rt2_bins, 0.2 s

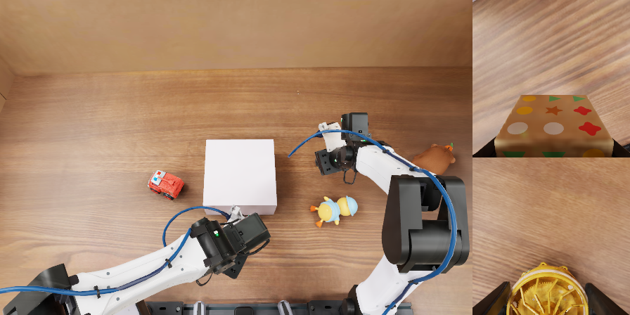R 403 -241 25, 36 11 -93, 29 -96 0, 51. L 135 46 79, 11 -2 -99, -48 -88 -3, 49. Camera 29 6 850, 43 1 -91, -1 -100 -2

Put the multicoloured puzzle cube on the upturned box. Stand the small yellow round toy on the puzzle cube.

0 128 128 131 128 128 129 228 127 129 144 128 128 128 235
